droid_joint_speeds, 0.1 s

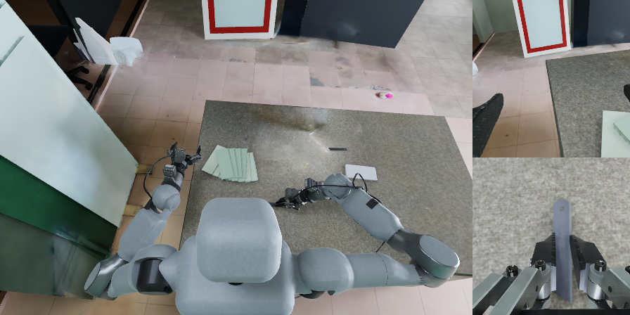R joints 12 5 -64 114 40 -15 -53, 332 -191 30, 5 61 -79, 100 -10 -1, 17. L joints 64 -47 -21 -131 -51 32 -29, 545 214 187, 96 -14 -25, -14 -99 -1, 100. Camera -100 9 1149, 52 -1 -86, 2 -100 2

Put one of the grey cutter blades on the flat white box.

[0.11, -0.54, 0.11, 0.33, 0.47, -0.59, 0.42, 1.00, 0.00, 0.00, 0.00, 0.00, 0.00, 0.00, 0.00, 0.00]
